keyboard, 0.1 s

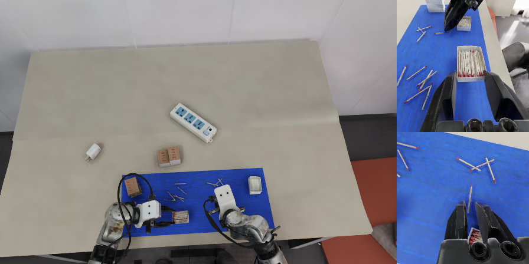R 75 998 236, -22 77 59, 94 0 35, 12. L -72 965 182, 88 48 5, 6 -1 -100, 31. Camera 1020, 1 90 44, 100 -1 0

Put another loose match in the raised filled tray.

R> a1 f2 L> x1
